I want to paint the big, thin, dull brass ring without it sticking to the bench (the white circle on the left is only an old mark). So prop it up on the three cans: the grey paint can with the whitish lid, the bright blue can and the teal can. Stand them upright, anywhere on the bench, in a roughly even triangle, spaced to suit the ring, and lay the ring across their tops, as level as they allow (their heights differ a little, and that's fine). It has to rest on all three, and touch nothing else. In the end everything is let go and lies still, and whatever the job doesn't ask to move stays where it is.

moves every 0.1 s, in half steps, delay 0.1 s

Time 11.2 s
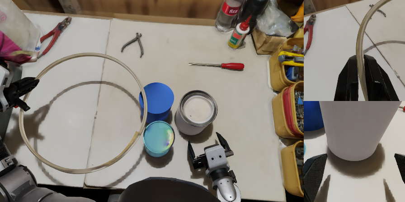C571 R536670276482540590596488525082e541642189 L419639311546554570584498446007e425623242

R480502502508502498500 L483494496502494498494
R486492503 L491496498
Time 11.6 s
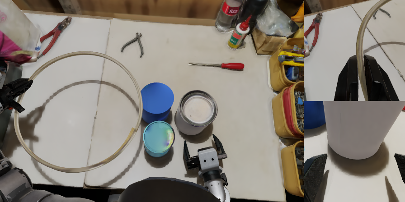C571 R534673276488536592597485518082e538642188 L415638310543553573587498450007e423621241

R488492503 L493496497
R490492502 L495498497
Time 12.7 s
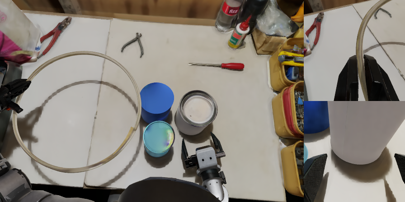C571 R532672279487534593597485519082e537643190 L414638309543554573587498451007e423621241

R499510549496504501500
R519512557496512499500
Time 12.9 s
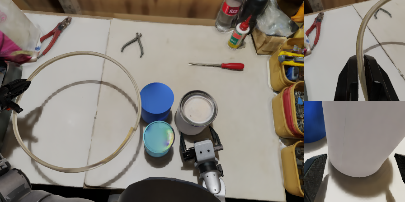C571 R532671283488533594597485517082e537645194 L414638309542554573587498451007e423621241

R535512566496518501500
R553510570496526499500
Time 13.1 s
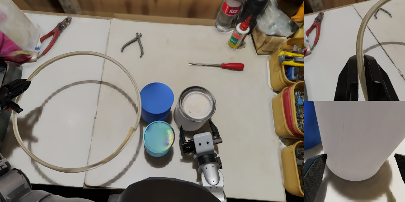C571 R532671289490533594598485515083e536647199 L414638309542554573587498451007e423621241

R565510569496530499500
R570512566494534499500
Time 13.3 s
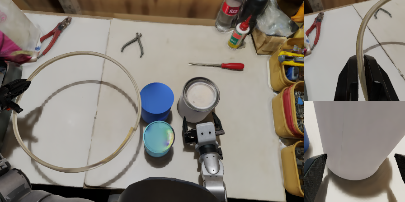C571 R535671294495533594598485511083e536649204 L414638309542554573587498451007e423621241

R572512564494534501500
R575512561496538501500
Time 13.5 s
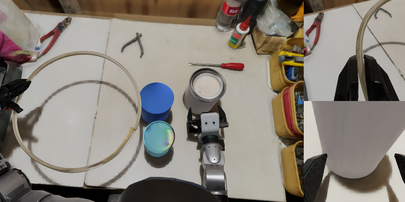C571 R542671302506534594599485499083e536650212 L414638309542554573587498451007e423621241

R577512558496540501500
R570512548496536501500
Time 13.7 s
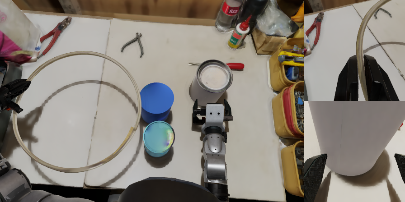C571 R546671306513534593599485492083e535650217 L414638309542554573587498451007e423621241

R562510539496532501500
R540508522498520500500
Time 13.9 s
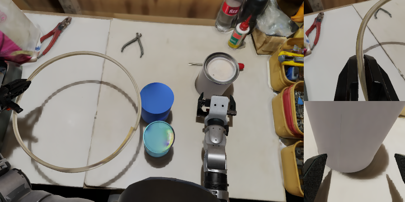C571 R553672312525535590597485479083e535649224 L414638309542554573587498451007e423621241

R520506508498510500500
R503500487500494502500
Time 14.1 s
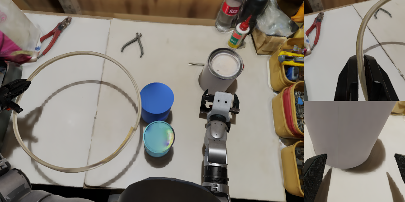C571 R557673313531536588595485473083e535649227 L414638309542554573587498451007e423621241

R494494475503484505500
R491488459504468509500
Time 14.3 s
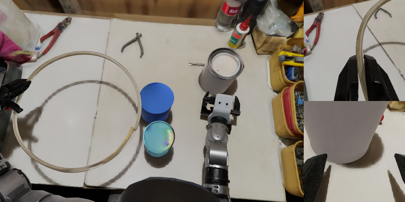C571 R557675311529537588596485474083e536649225 L414638309542554573587498451007e423621241

R482482455505456511500
R477480454502444508500
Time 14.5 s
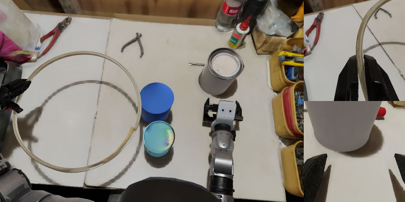C571 R557675306520538590598488484083e538650219 L414638309542554573587497451007e423621241

R472480459502436508500
R470480458501432506500
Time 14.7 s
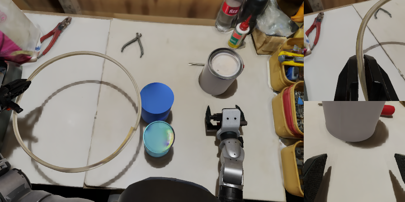C571 R556675301503539592599489501083e543649214 L414638309543554573587497451007e423621241

R471482453499432506500
R469482445499434506500
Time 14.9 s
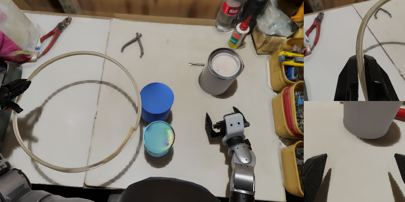C571 R553674297483540590597490523083e549648211 L414638309543554573587497451007e423621241

R467486438497436507500
R452484425497438507500
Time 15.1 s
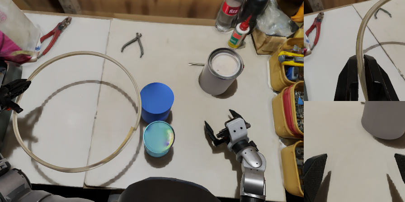C571 R549673292464540584590492543083e553646209 L414638309543554573587497451007e423621241

R440482417498440509500
R412478419500454510500
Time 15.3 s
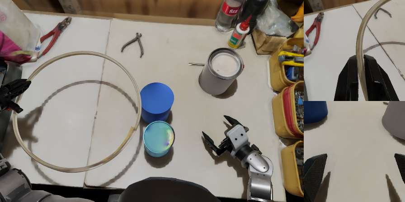C571 R546673287452541577583494555083e556644207 L414638309543554573587497451007e423621241

R395474427503466512500
R384472440503468512500
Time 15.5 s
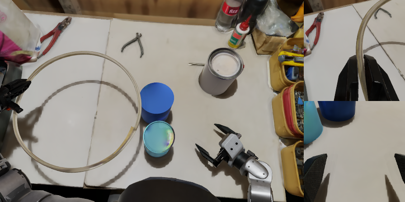C571 R536672277436540566571498570083e556643202 L414638309543554573587497451007e423621241

R382476449502464510500
R408484464502466508500
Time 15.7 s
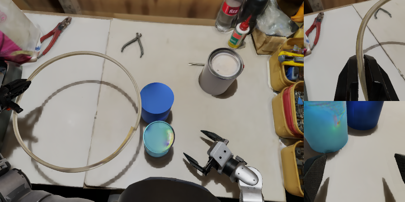C571 R525670272429537560564500577083e553643198 L414638309543554573587497451007e423621241

R435490474499470506500
R469496489498482502500
